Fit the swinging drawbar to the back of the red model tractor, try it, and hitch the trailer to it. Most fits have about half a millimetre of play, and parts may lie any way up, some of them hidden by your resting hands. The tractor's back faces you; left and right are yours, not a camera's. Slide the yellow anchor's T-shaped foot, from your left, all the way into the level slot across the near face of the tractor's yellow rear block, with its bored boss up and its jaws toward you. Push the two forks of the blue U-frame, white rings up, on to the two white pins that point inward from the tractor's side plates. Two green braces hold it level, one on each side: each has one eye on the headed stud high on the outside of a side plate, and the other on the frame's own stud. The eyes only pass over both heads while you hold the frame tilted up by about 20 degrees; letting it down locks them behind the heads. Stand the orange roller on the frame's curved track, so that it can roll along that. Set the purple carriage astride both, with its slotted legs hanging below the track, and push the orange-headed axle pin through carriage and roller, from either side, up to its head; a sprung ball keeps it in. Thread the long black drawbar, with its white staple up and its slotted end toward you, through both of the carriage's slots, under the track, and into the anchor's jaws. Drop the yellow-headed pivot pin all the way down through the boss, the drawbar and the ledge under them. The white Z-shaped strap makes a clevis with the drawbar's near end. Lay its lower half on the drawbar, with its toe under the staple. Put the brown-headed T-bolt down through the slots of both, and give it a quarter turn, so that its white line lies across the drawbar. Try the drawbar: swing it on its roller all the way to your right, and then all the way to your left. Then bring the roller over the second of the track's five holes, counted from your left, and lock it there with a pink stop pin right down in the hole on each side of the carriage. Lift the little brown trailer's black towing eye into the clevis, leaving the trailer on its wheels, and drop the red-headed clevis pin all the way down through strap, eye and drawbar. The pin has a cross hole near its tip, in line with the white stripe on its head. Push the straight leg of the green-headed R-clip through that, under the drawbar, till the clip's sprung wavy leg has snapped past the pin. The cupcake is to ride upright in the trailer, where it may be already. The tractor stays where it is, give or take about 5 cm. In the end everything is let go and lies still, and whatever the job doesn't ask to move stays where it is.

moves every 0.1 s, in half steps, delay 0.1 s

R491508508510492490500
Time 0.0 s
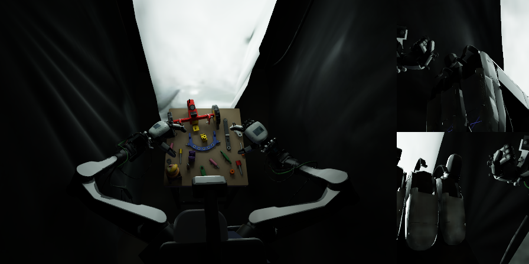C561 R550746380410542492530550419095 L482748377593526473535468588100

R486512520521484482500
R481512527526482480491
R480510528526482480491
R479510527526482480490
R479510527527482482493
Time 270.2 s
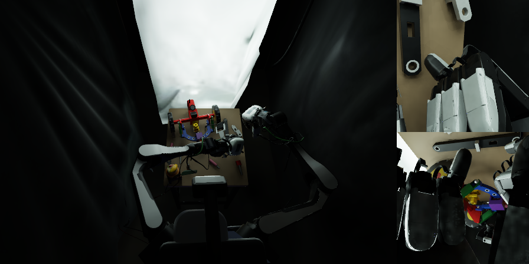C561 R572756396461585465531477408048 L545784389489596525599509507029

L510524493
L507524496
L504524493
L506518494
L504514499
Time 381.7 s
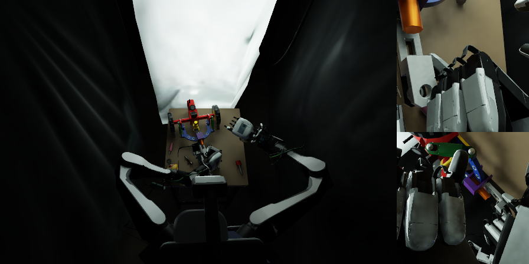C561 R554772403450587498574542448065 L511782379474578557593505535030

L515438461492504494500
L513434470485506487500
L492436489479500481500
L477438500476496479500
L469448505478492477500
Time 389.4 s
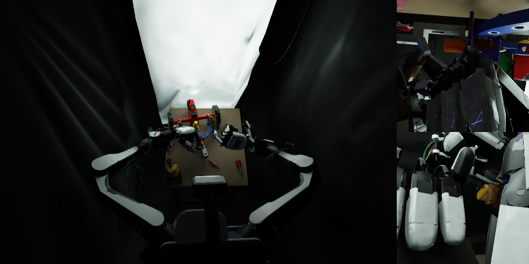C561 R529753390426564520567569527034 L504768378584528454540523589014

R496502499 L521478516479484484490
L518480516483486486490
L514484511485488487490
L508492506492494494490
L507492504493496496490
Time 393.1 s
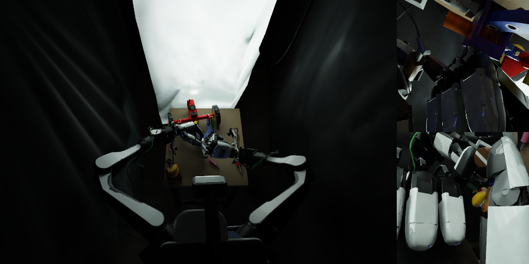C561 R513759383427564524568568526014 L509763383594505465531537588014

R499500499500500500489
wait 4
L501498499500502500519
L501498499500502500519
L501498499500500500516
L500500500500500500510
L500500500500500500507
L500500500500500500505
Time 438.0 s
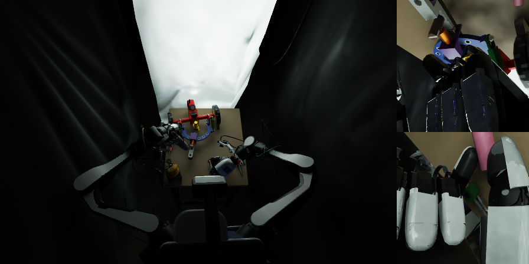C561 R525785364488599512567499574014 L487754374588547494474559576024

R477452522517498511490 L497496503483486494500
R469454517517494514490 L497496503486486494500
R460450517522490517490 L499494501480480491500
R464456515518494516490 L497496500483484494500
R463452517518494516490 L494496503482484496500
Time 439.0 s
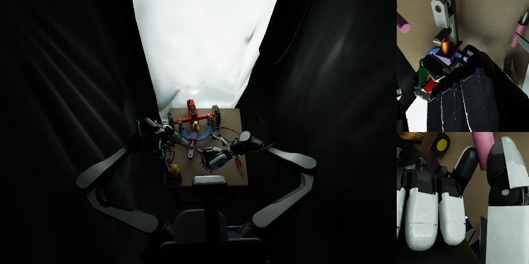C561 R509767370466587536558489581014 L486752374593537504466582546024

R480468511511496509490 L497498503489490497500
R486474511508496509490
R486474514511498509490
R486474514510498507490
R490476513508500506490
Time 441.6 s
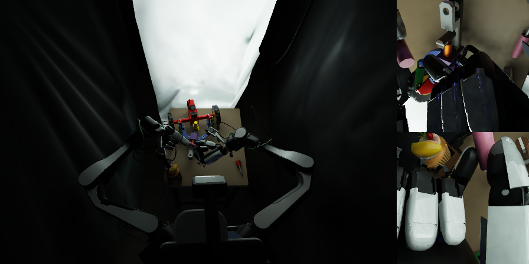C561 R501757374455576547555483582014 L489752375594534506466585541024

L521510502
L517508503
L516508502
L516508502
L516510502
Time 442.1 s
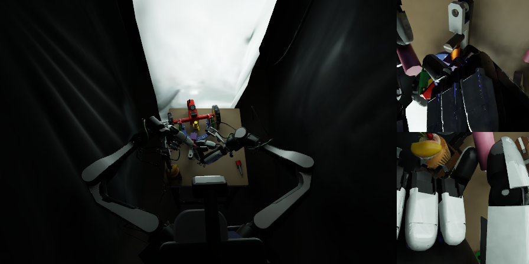C561 R501757374455576547555483582014 L494754375594534506467585541024

L513508502
L508506500
L503502500
L500502500501500501475
L500502500501500501475
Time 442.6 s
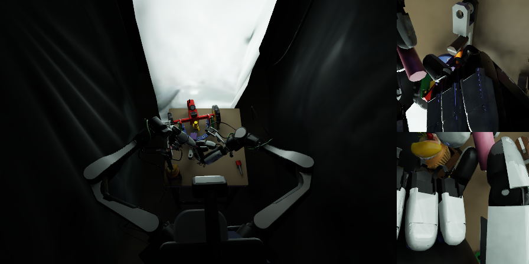C561 R501757374455576547555483582014 L495755376594534506467585541017

L499502499500500500485
L499502499500500500490
L499502499500500500490
L500502500500502500490
hold
hold
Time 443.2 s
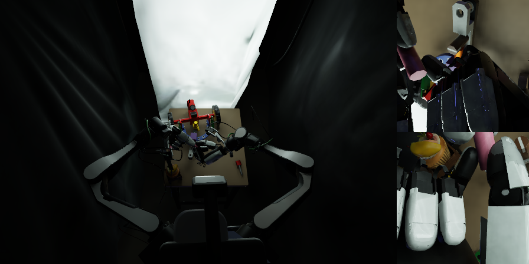C561 R501757374455576547555483582014 L495755376594533505468585541014

hold
hold
R497500500500500500520
R500500500500500500520
R500500500500500500515
R500502500499500499510
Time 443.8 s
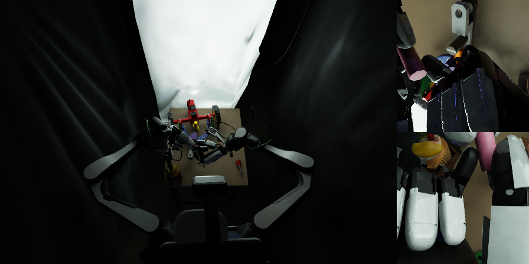C561 R501757374454576546555483582022 L495755376594534505467585542014

R500502500499500499507
R500502500500500500505
R501502501500500500505
hold
hold
hold
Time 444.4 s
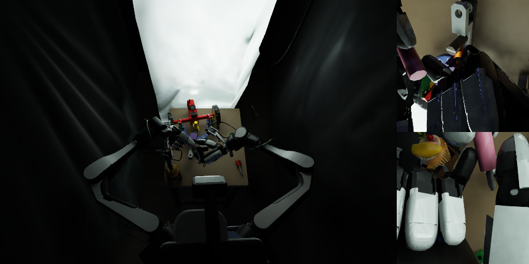C561 R501757374454576546556483581025 L495755376594534505467585542014

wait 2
R503480477
R505458456
R502462462
R502470476513498502507
R500478486520498500507
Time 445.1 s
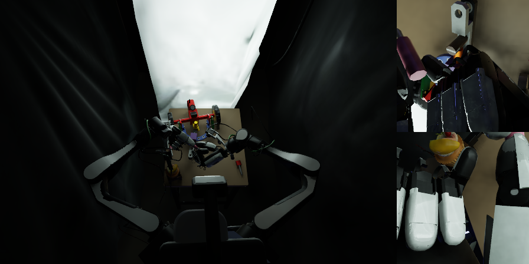C561 R501752368454575547555482582026 L495755376594534505467585542014

R499482490528496500510
R493486496535492502509
R494494503538492499512
R494496503537494500511
R493494501537492500513
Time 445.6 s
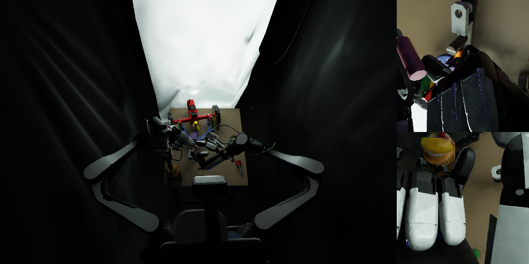C561 R500749368450558564549458576034 L495755376594534505467585542014

R493494501537492500511
R494496503537492500513
R494496503535492499511
R493496501535492499514
R492494500537490500511
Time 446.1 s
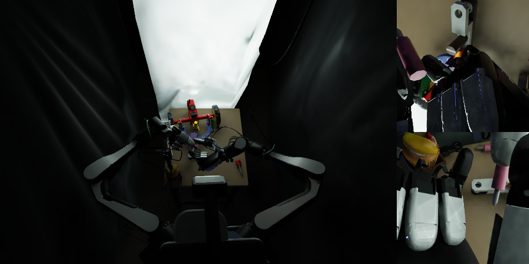C561 R498747368444533576543433561047 L495755376594534505467585542014

R489496500535488499514
R489498500535490499511
R490496501535490499514
R489496500535488499511
R490494501537488498513
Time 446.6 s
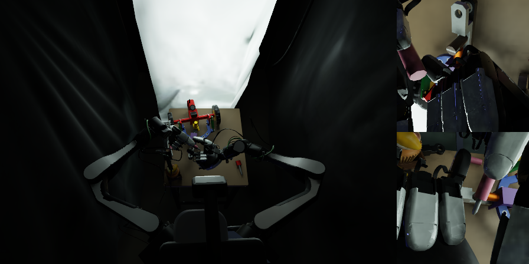C561 R496746369437511577537418543057 L495755376594534505467585542014

R490496501537490498511
R493496501523494500509 L487476484504504504490
R494500497507498501507 L476454467507510507490
R497500497499500501505 L472436457511514506490
R499502499500500500505 L478458471507508504490
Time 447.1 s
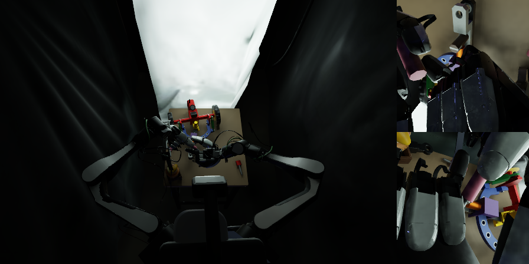C561 R494745368432499574535412531064 L492749372593538501467581548014

L479458470508508503490
L473450467513512504490
L473440464514512503490
L469440469518512502490
L471440467523514503490
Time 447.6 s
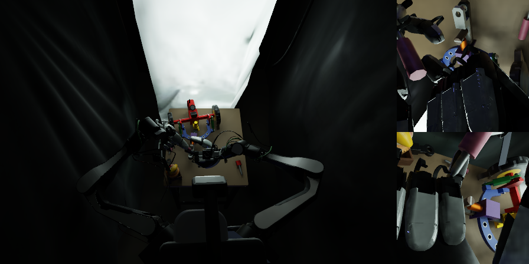C561 R494745368433499574535412531065 L486736363590543494469573561014

L476450481527516502490
L485462493530518502490
L493478507528520506490
L498486516527524507490
L501494518525524509490
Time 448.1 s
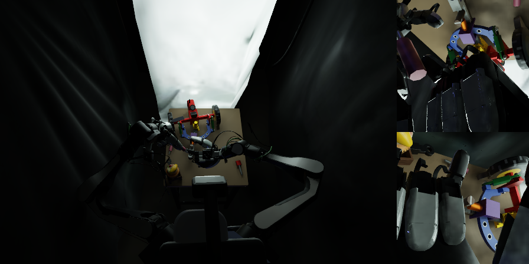C561 R494745368433499574535411531065 L482731363586550488478556580014

L501498521525524512490
L498500521525524514490
L501500521524524513490
L503498520525522512490
L501498521525522514490
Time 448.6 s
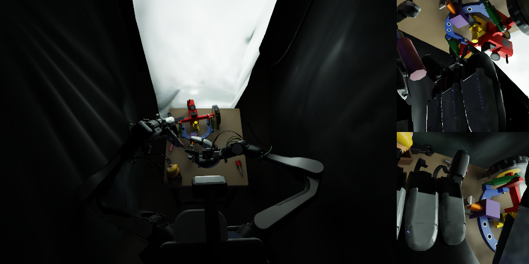C561 R494745368433499574535411531065 L481730368578561485489537592014

L501500521525522514490
L503500520524522516490
L505512526522520517490
L507522533521518516490
L514540540518516516490
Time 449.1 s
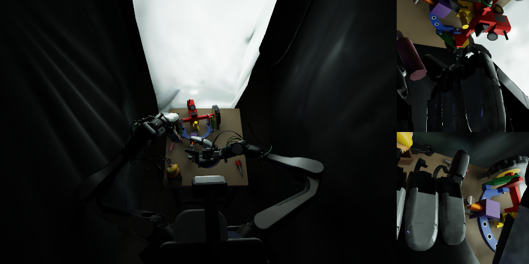C561 R494745368433499574535411531065 L480732375565575486502517599014

L519552545515514516490
L515540530508508511490
L518542527506508509490
L519550534508510509490
L519558540507512510490
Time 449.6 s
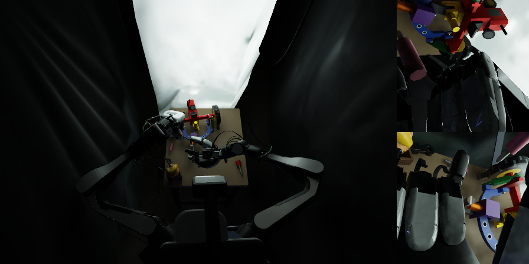C561 R494745368433499574535411531065 L484742384557582490508507599014

L521562538507512510490
L524562541507512507490
L525560537506514506490
L518542524504510504490
L514532520504508501490
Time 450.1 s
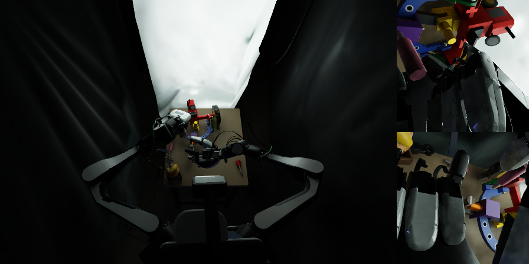C561 R494745368433499574535411531065 L488756393551586490516502599014

L513530519504508501490
L511530520503508503490
L510526516501506501490
L510520513501506501490
L507516510
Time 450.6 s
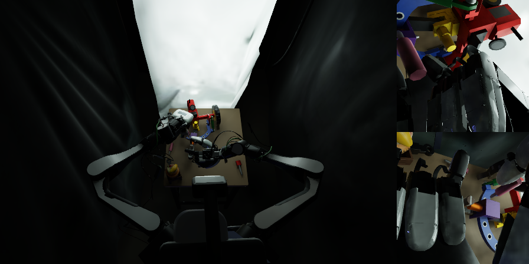C561 R494745368433499574535411531065 L489761397550586490520500598014

L507514510503504500490
L507514510
L506514509501504501490
L506512506
L504508504
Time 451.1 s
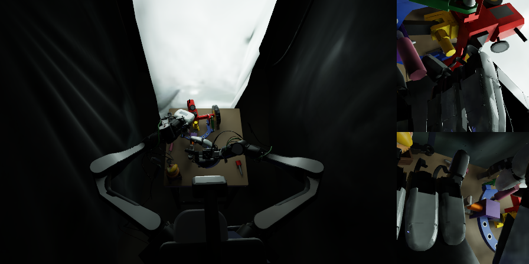C561 R494745368433499574535411531065 L490764399549587490522499597014

L503504500
hold
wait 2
L501502499500500506490
L501502499500500511490
L504502499498500513490
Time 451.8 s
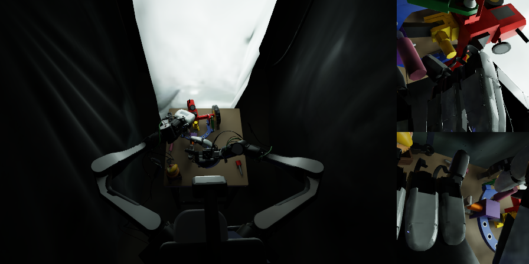C561 R494745368433499574535411531065 L490765399545589490522500597014

L509502497498500513490
L510502496498500513490
L510504496497500514490
L509502497499500507490
L508498500
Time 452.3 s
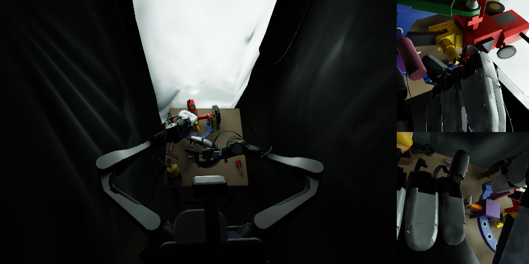C561 R494745368433499574535411531065 L491766398536593488522504597014

hold
hold
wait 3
L500502497500502503490
L499506496501502504490
L501508496
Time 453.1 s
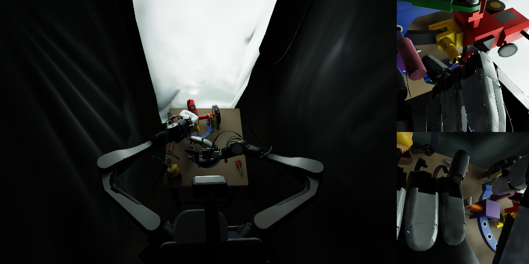C561 R494745368433499574535411531065 L491765399535593489523503597014

L503508497
L501512499
L499514501
L497510500
L499506499
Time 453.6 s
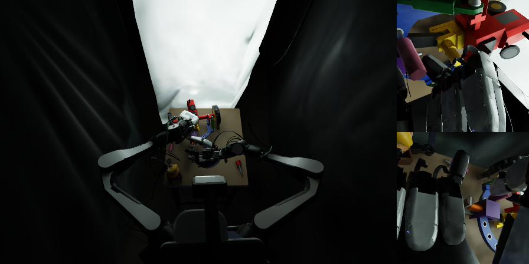C561 R494745368433499574535411531065 L491767399534593489523503597014

hold
hold
L497508500
L497514500
L494518500501500499490
L494516500
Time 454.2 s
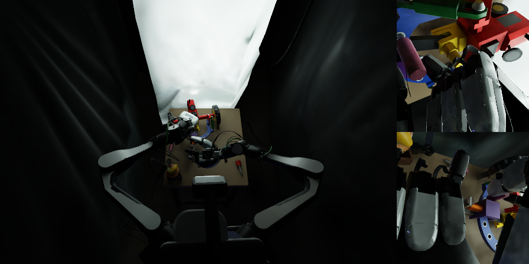C561 R494745368433499574535411531065 L491769399535593489522503597014

L499516499
L503516497
L503512497
L501506499
L500504500
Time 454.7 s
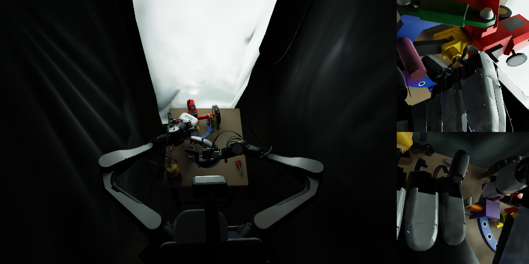C561 R494745368433499574535411531065 L491771399535593490522502597014

L500504500
L500504500
L501504499
L500504500
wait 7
L500500500
L500496503503502500490
L501498501501502499518
L500498503500502500518
L500498503500500500515
L500496500501498499509
L501496499501500499507
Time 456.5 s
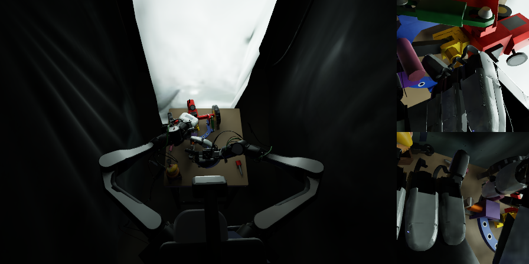C561 R494745368433499574535411531065 L491771399535593490523501597022

L499498499500500500505
L499498499500500500505
hold
hold
hold
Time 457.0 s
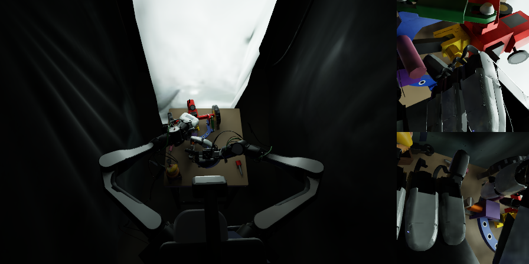C561 R494745368433499574535411531065 L492771399535593490524502597023

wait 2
L499472499
L496442496499498501500
L496436496504506499500
L493448499510516499500
L482472493514526503500
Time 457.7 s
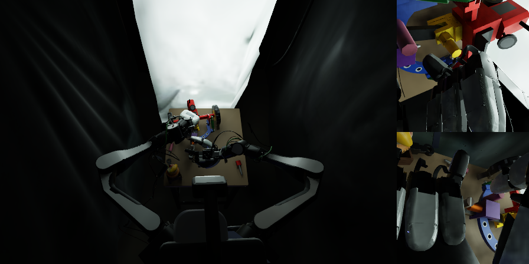C561 R494745368433499574535411531065 L492762398533594490531499595023

L473486490516528504500
L472492488520528506500
L469496488521528504500
L469496488524528504500
L469498488523528503500
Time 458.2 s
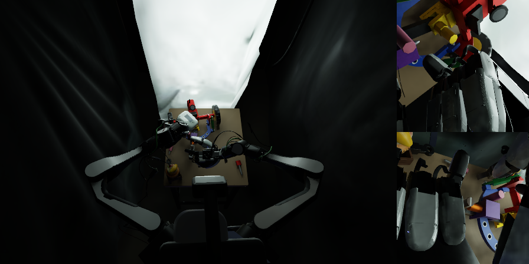C561 R494745368433499574535411531065 L487759396526596500554485583023

L468500487523530506500
L468502487521530504500
L465502490518530507500
L460502491515530510500
L462502493513532513500
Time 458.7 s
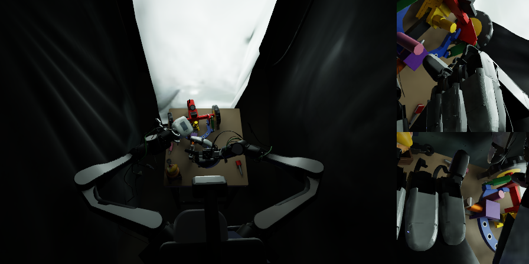C561 R494745368433499574535411531065 L482759393524597510575475561023

L462500495514534514500
L465500495511532514500
L469498494510534513500
L470498495508534514500
L472498494504534516500
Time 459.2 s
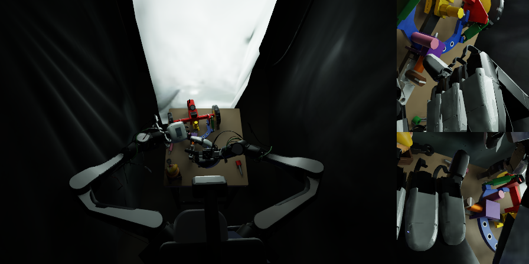C561 R494745368433499574535411531065 L476759390515598513592481533023

L475502494503534517500
L480506494503536517500
L479526493501536516500
L479542493501534516500
L482560490497532514500
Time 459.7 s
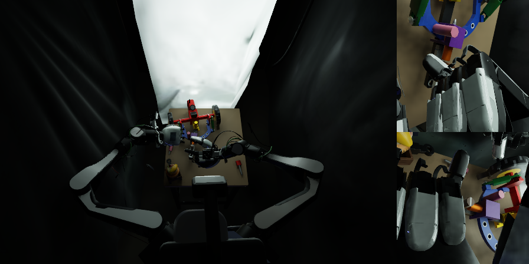C561 R494745368433499574535411531065 L470763389505599514600494504024

L483566491496528510500
L489558491494522506500
L490550493497516503500
L493540493499514501500
L493536493497512503500
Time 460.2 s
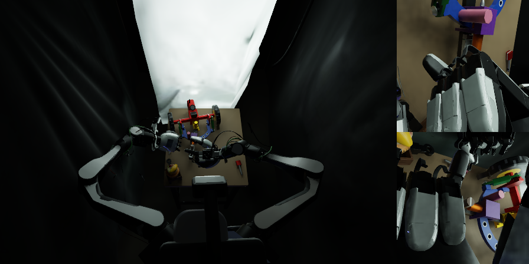C561 R494745368433499574535411531065 L467774387503599514599499486024

L493530496499508501500
L496522499500506500500
L496520496497506500500
L497518497497506500500
L496518499500506500500
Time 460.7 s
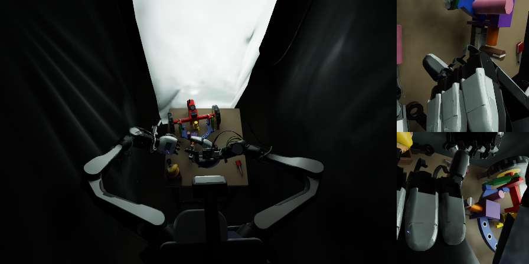C561 R494745368433499574535411531065 L466779387503599513598500480024

L496518499500506500500
L497514497
L500508500
hold
hold
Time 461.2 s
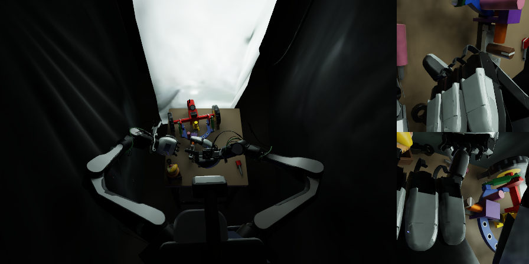C561 R494745368433499574535411531065 L465782387503599513597500477024

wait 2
L500518500
L500530500
L499538499500498503500
L499534499
L500528500
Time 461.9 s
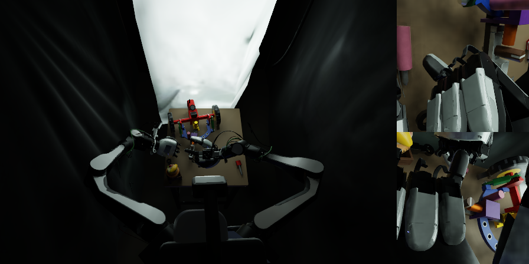C561 R494745368433499574535411531065 L466787387503599514597500477024

L500516500
L500512500
L500514500
L499518501
L499518501
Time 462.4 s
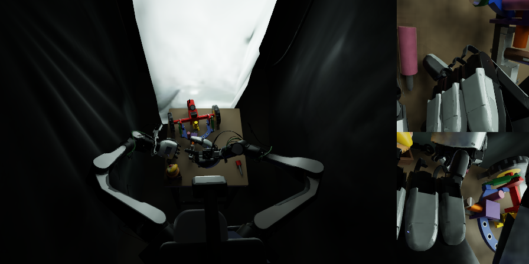C561 R494745368433499574535411531065 L465791387503599514597500477024

L500514500
L500508500499500501494
L500504500499500501494
L501502501500500500492
L499502501501500501494
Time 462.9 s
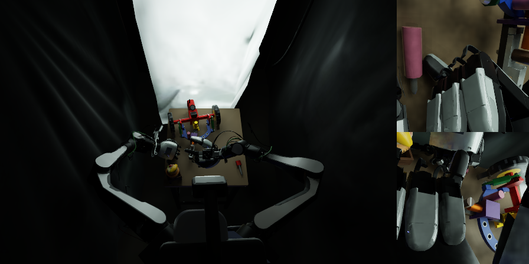C561 R494745368433499574535411531065 L465792387503599513597500477020

L499502501501498501481
L500502500500498500483
L501502499500500500490
L501502499500502500490
L501500499500500500490
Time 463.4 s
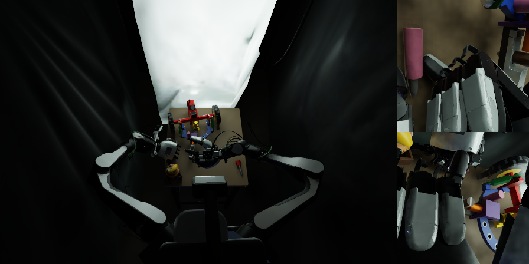C561 R494745368433499574535411531065 L465792387502599514598501478014

hold
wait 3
R504500501489510506500
R507498501477522511500
R511500500472526514500
R510500496473524515500
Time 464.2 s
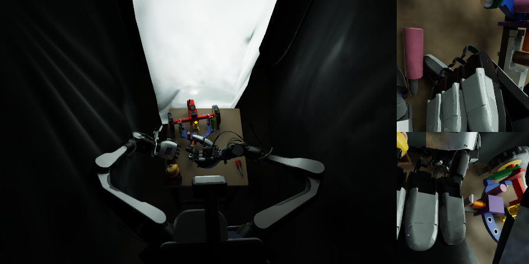C561 R495745370444506583546420538065 L465792387502599514598501478014

R509500497473526515500
R509500497474526514500
R506500494474524514496
R506500494473524515500
R506500494473524515500
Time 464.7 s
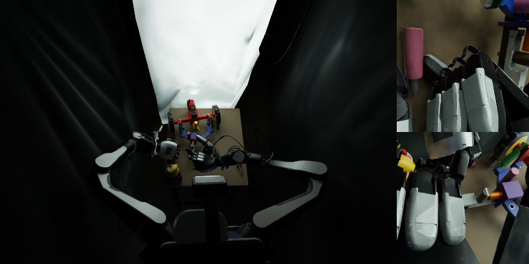C561 R497745370462521590565437542065 L465792387502599514598501478014

R507500496472524514500
R504500496473522512500
R504498496474522514500
R504498496474524514500
R504498496473524515500
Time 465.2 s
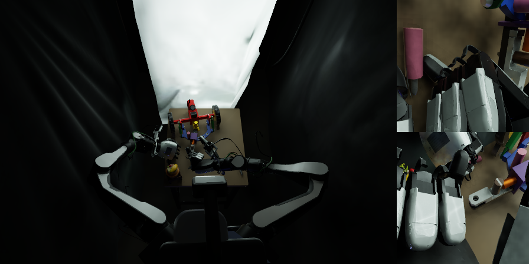C561 R499746370476538589579454541065 L465792387502599514598501478014

R499494493474522517500
R499494493473522515500
R499494493473522515500
R500492494476522515500
R500494494476522515494
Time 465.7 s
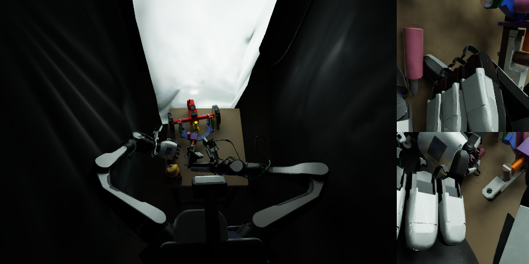C561 R501745370489556582591474531065 L465792387502599514598501478014

R499494496476522515494
R499494496473522515495
R500494494473522515500
R500494494473522515500
R499494496473522515500
